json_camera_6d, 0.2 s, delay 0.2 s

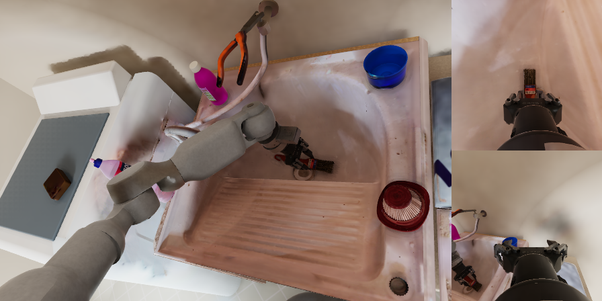R 429 -133 468, 10 -69 72, 90 -24 -36, 102. L 277 41 985, 68 38 63, -33 92 -21, 39. Camera 703, -47 -44 -77
{"right": {"position": [0.429, -0.133, 0.468], "rotation": [-0.415, -0.683, -0.601, 0.904, -0.236, -0.357], "gripper": 0.102}, "left": {"position": [0.277, 0.041, 0.985], "rotation": [0.659, 0.062, -0.749, -0.327, 0.921, -0.211], "gripper": 0.039}}

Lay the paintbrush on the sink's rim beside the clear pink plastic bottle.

{"right": {"position": [0.429, -0.133, 0.468], "rotation": [-0.415, -0.683, -0.601, 0.904, -0.236, -0.357], "gripper": 0.102}, "left": {"position": [0.208, 0.013, 0.910], "rotation": [0.622, 0.278, -0.732, -0.372, 0.927, 0.037], "gripper": 0.000}}
